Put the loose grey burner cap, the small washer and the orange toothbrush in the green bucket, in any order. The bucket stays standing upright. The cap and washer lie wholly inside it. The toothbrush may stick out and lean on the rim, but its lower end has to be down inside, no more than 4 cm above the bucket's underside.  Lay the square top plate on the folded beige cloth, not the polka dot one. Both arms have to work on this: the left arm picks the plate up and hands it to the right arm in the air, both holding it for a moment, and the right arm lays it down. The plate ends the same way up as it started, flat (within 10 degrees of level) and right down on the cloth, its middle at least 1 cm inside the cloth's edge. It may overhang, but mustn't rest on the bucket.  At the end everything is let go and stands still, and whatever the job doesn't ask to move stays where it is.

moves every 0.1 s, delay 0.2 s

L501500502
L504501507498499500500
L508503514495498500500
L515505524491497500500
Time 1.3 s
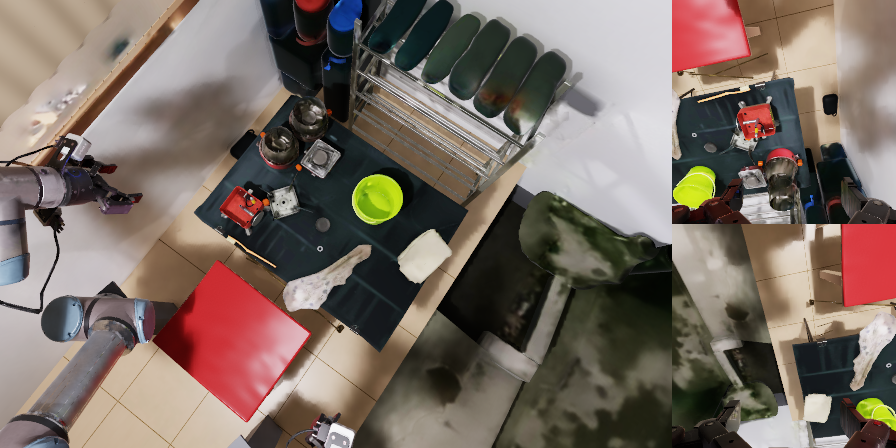C578 R509729193533589531432500573088 L385725324536587534432500573087

L523510535488496501500
L532516544485495502500
L543525553482494504500
L555536558480493505500
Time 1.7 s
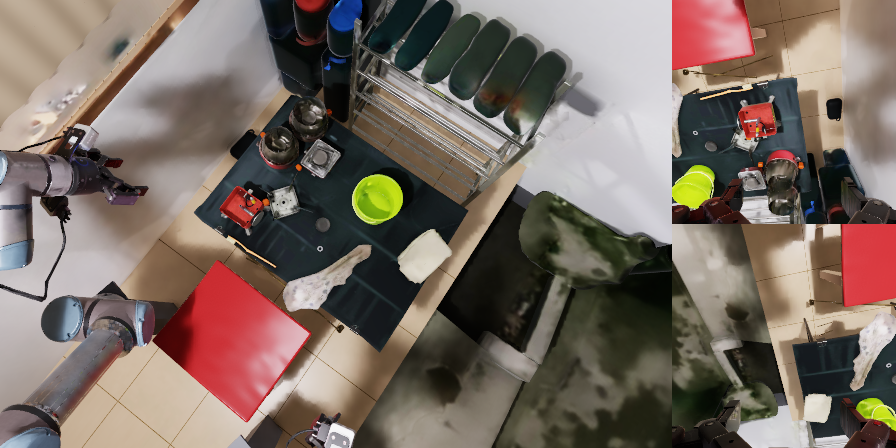C578 R509729193533589531432500573088 L388726329535589529430504572087

L567549562479492507500
L579563562479492509500
L590577558480491512500
L573564543485494510500
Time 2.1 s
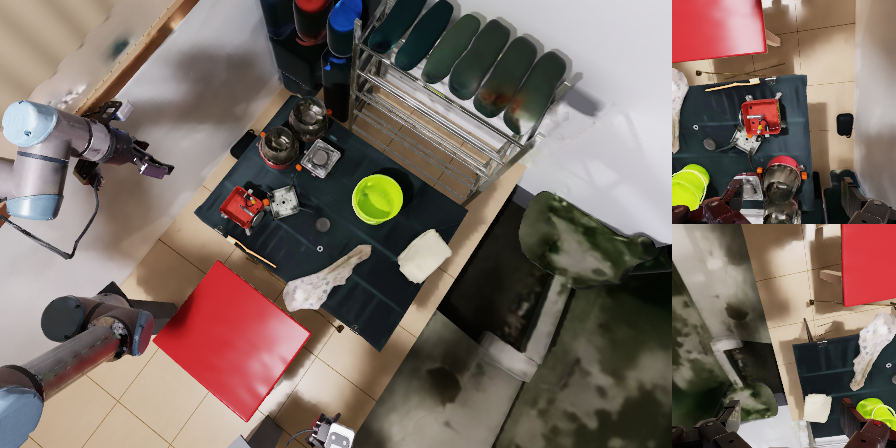C578 R509729193533589531432500573088 L400734343530594515426513566087

L579574536486493511500
L585585529487493513500
L568570521490495510500
L576583515490494512500
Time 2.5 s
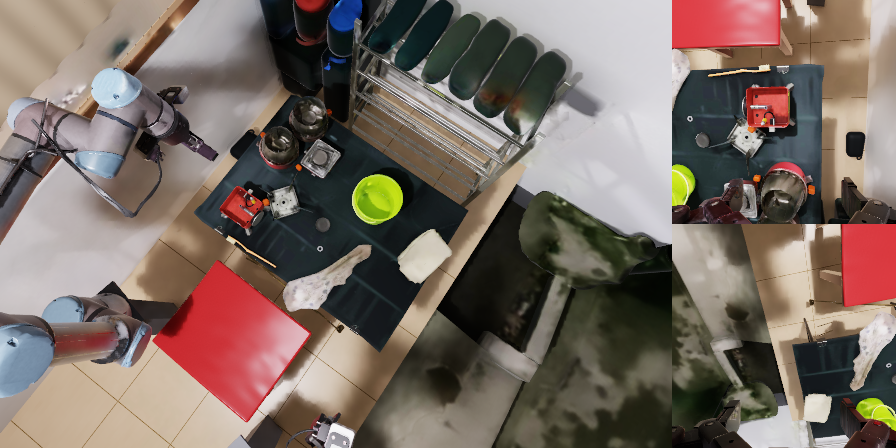C578 R509729193533589531432500573088 L419751354521598503421515559087

L581593508491494513500
L587605502491494515500
L569585499494495512500
L566588493495496512500
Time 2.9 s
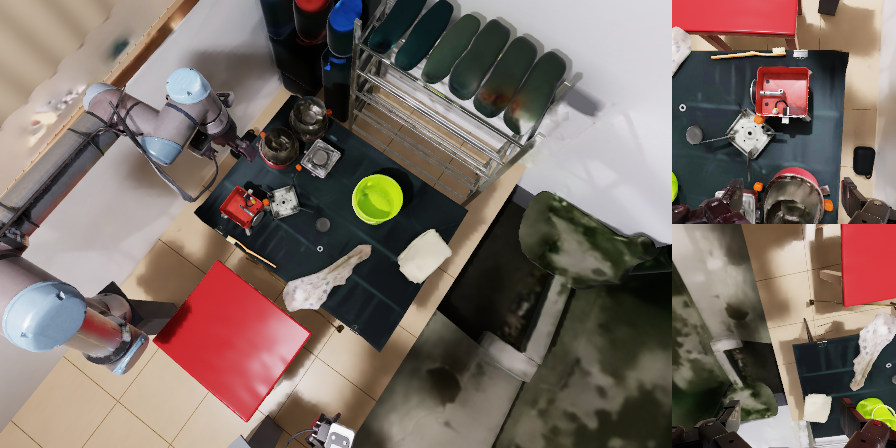C578 R509729193533589531432500573088 L438770359511599495417512554087

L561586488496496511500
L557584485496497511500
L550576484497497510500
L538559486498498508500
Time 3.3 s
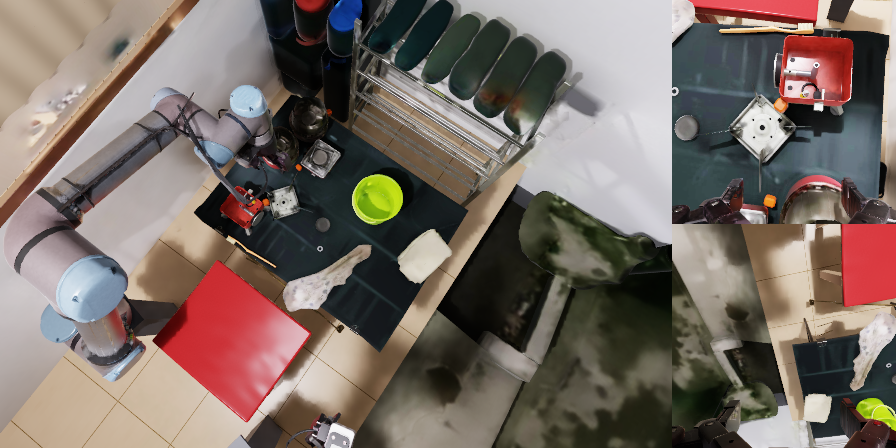C578 R509729193533589531432500573088 L454792358501599490414506550087

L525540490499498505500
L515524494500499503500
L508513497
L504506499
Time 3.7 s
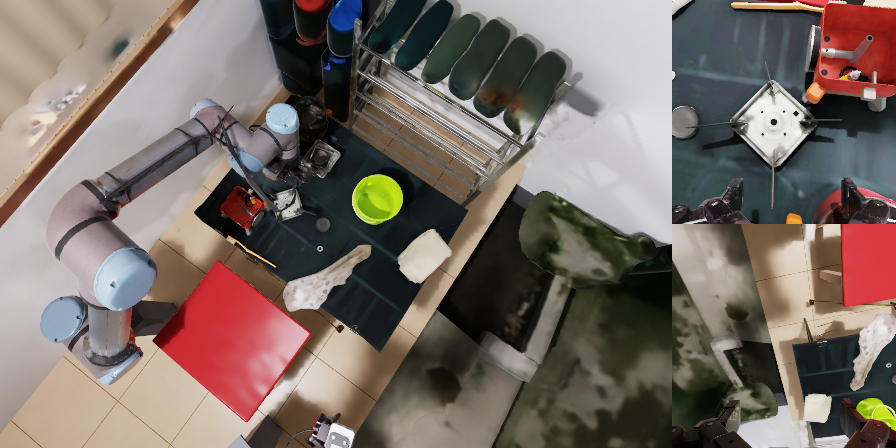C578 R509729193533589531432500573088 L464807354494599488412501548087

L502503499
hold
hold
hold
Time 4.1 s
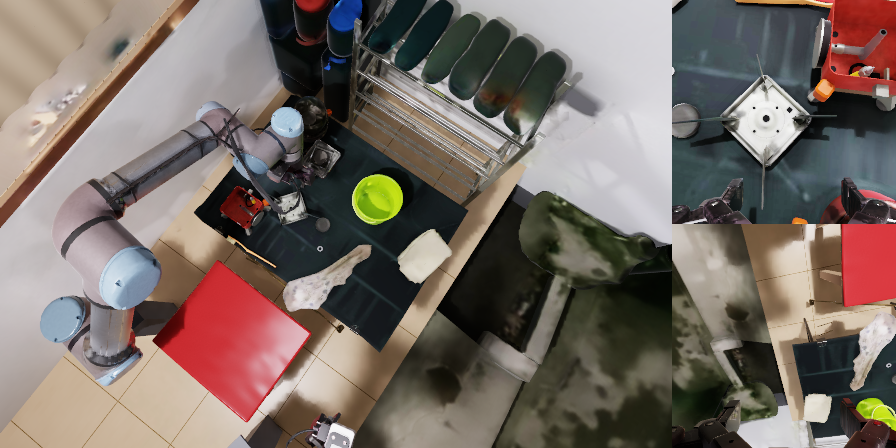C578 R509729193533589531432500573088 L466809354493599488412500548087

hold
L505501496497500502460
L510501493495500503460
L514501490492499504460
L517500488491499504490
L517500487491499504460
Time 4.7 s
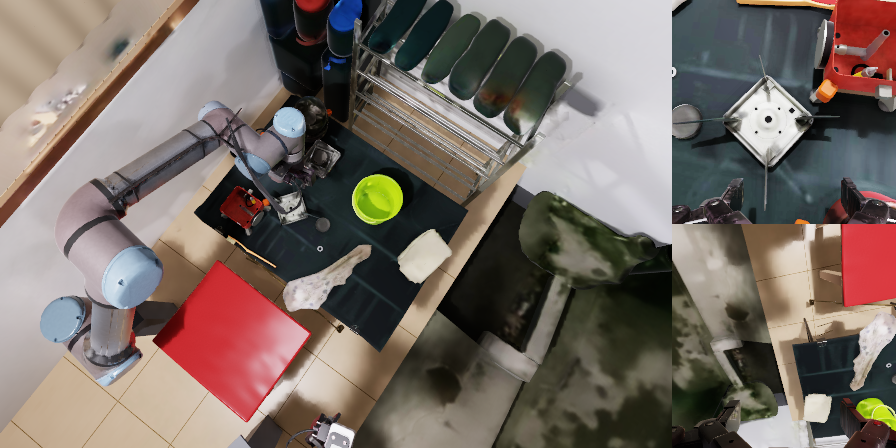C578 R509729193533589531432500573088 L467810353492599486412500548080

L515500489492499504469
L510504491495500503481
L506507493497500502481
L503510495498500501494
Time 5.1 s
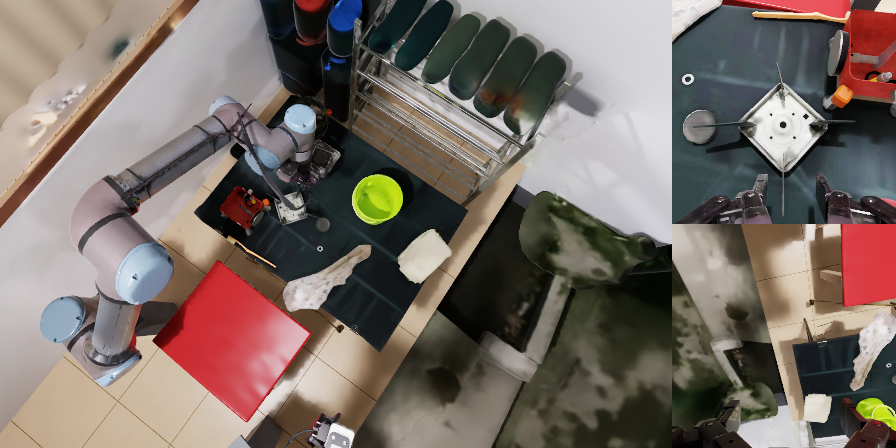C578 R509729193533589531432500573088 L470810350489597479412500547040

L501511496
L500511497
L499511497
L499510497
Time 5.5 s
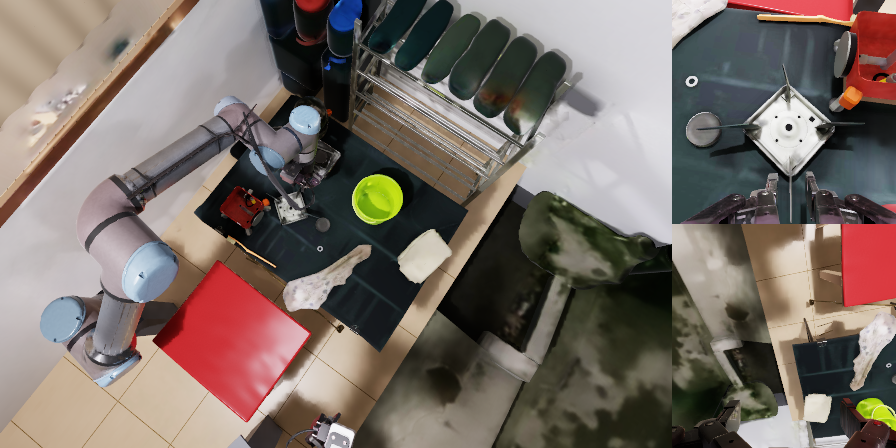C578 R509729193533589531432500573088 L471812349488597477412500547027

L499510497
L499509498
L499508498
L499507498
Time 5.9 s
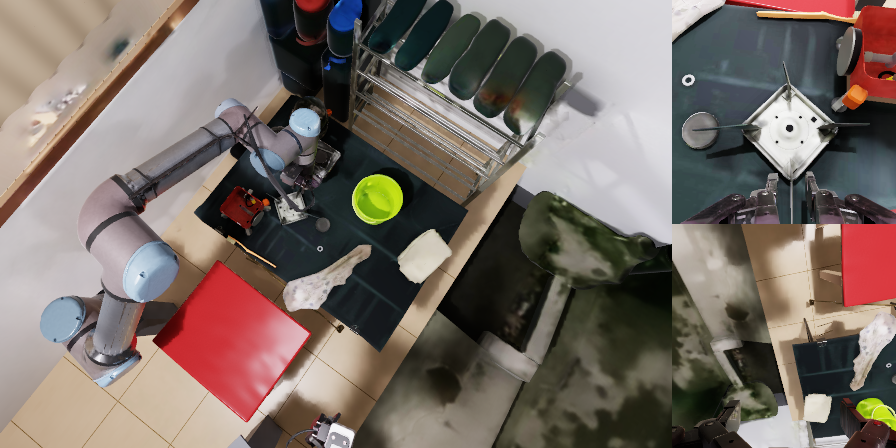C578 R509729193533589531432500573088 L471814348488597477412500547027

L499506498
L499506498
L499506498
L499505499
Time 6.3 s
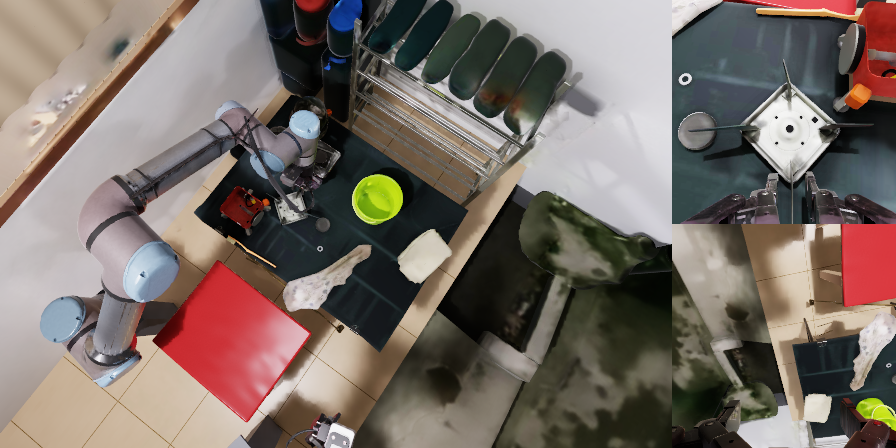C578 R509729193533589531432500573088 L471816348488597477412500547027

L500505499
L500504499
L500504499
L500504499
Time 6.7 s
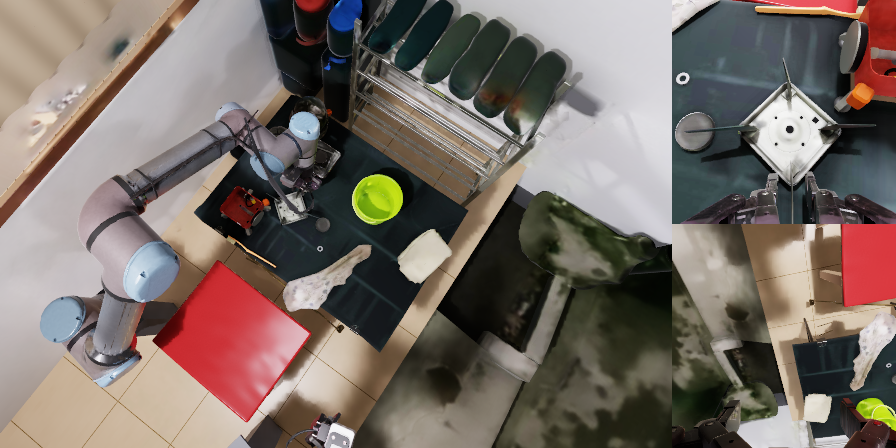C578 R509729193533589531432500573088 L471817347488597477412500547027

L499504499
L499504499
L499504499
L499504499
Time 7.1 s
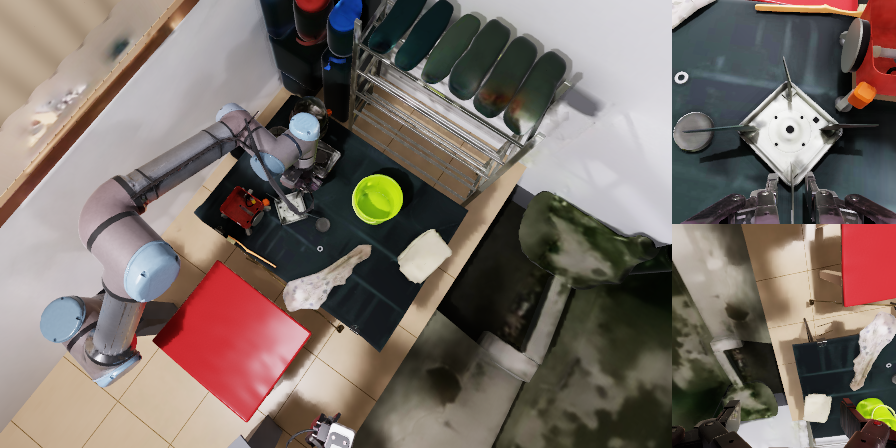C578 R509729193533589531432500573088 L471818347488597477412500547027

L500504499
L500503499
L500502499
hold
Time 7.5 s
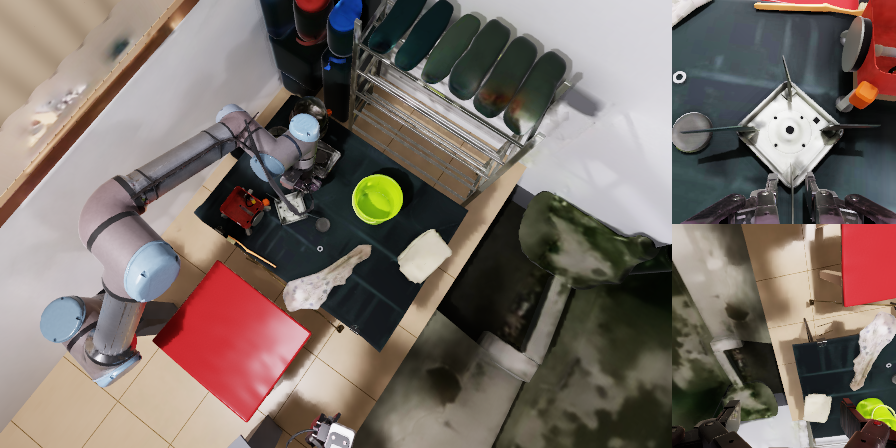C578 R509729193533589531432500573088 L470819347488597477412500547027

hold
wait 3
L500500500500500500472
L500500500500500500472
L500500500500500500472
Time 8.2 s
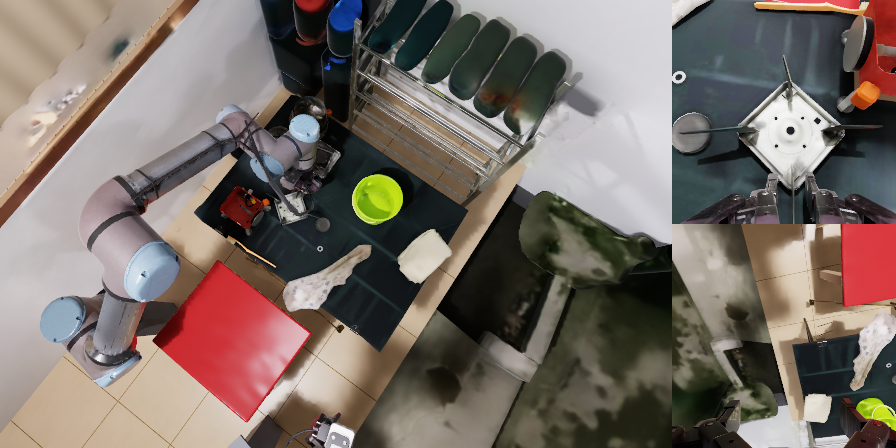C578 R509729193533589531432500573088 L470819347488597477412500547027

hold
L500500500500500500486
hold
hold
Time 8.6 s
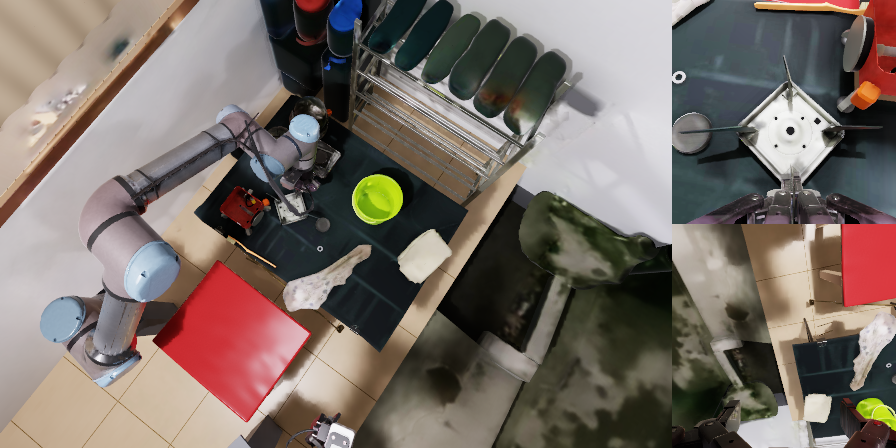C578 R509729193533589531432500573088 L470819347488597477412500547003

hold
L501496500
L501492500
L505487498
L508483497
L510480496
L512478495
L510481496
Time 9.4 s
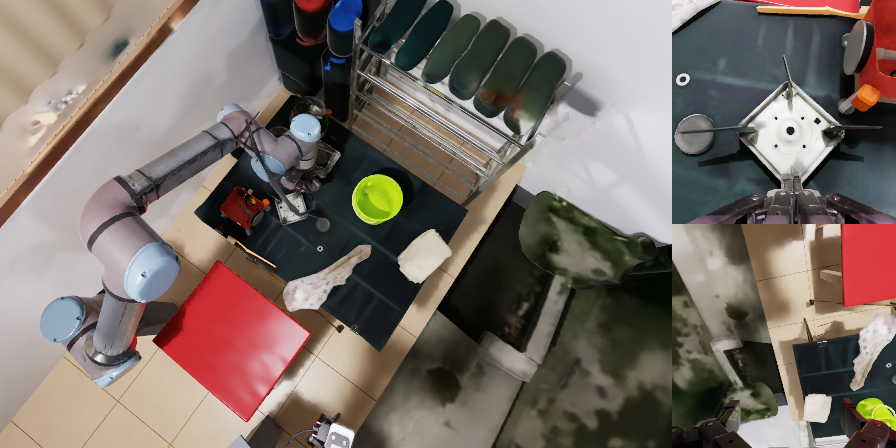C578 R509729193533589531432500573088 L471818346487596477412500547003

L507486497
L505490499
L503493500
L502495500
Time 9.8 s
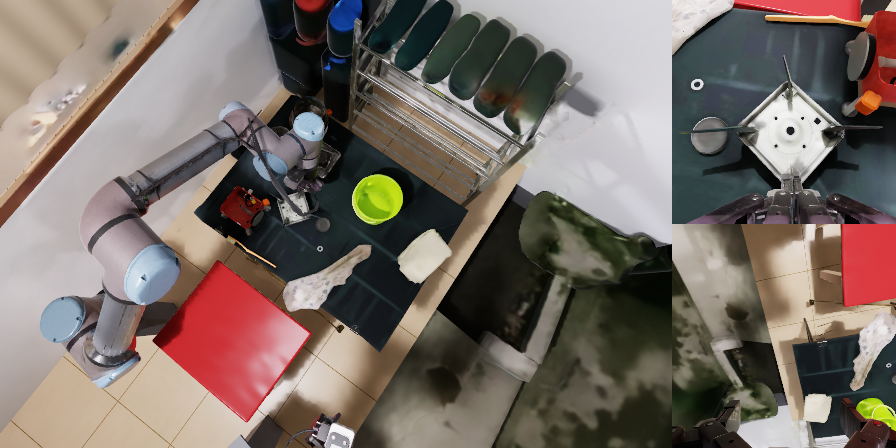C578 R509729193533589531432500573088 L474814345487596477412500547003

L501496500
L500497500
L500497500
L500497500
L500497500
L500497500
L500498500
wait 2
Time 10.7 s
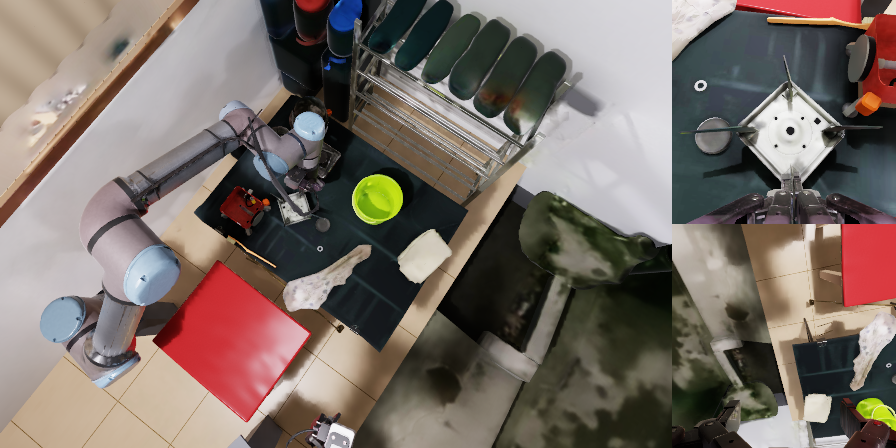C578 R509729193533589531432500573088 L474813345488596477412500547003

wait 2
L501499499
L502498496501497500497
L505495491502493500497
L507492484502488500497
L510489477503483500497
L512487471503478499497
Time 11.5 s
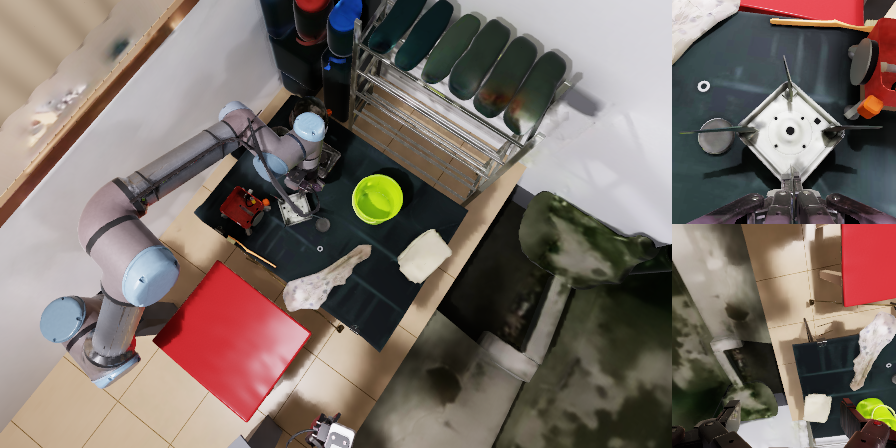C578 R509729193533589531432500573088 L474812344488597477411500545003

L513484464504474499497
L514482459504471499497
L515480454503468499497
L514479450503466499497
